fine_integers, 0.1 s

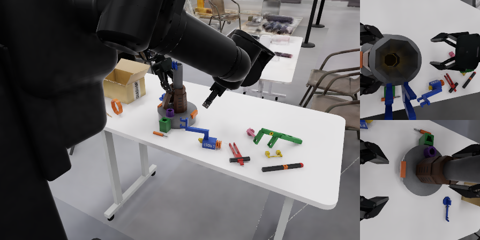R 550 -86 107, 2 50 -87, 99 13 10, 68. L 505 65 150, 5 -46 -88, -100 -10 0, 60. Camera -345 -555 631, 70 48 -52, 56 -83 -1
54991,-8615,10740,-17964,-20981,-5818,6769,50519,6509,15019,20538,-18633,5110,6003

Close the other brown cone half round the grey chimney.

54999,-8611,10747,-17986,-20979,-5819,6808,50594,6161,15080,20498,-18611,5212,1854
